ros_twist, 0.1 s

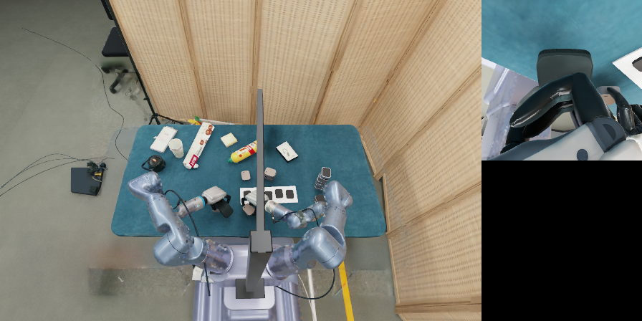R 287 3 47, -45 47 -76, 72 69 0, 57, tips -25 92 116, -40 139 132, -35 80 77, -48 80 63, -63 77 56. L 285 133 80, -40 -42 -81, 73 -69 0, 46, tips 14 95 112, 33 135 133, 34 76 83, 44 79 65, 61 78 58. Camera -173 17 1266, 52 3 -85, 4 -100 -1

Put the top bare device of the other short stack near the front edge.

right_twist: {linear: {x: -0.045, y: -0.004, z: -0.027}, angular: {x: -0.01, y: -0.01, z: 0.14}}
right_gripper: {position: 0.038}
right_thumb: {thumb_x: 0.000, thumb_y: 0.000, thumb_z: 0.000}
right_index: {index_x: 0.000, index_y: 0.000, index_z: 0.000}
right_middle: {middle_x: 0.000, middle_y: 0.000, middle_z: 0.000}
right_ring: {ring_x: 0.000, ring_y: 0.000, ring_z: 0.000}
right_little: {little_x: 0.000, little_y: 0.000, little_z: 0.000}
left_twist: {linear: {x: 0.000, y: 0.000, z: 0.000}, angular: {x: 0.00, y: 0.00, z: 0.00}}
left_gripper: {position: 0.029}
left_thumb: {thumb_x: 0.000, thumb_y: 0.000, thumb_z: 0.000}
left_index: {index_x: 0.000, index_y: 0.000, index_z: 0.000}
left_middle: {middle_x: 0.000, middle_y: 0.000, middle_z: 0.000}
left_ring: {ring_x: 0.000, ring_y: 0.000, ring_z: 0.000}
left_little: {little_x: 0.000, little_y: 0.000, little_z: 0.000}
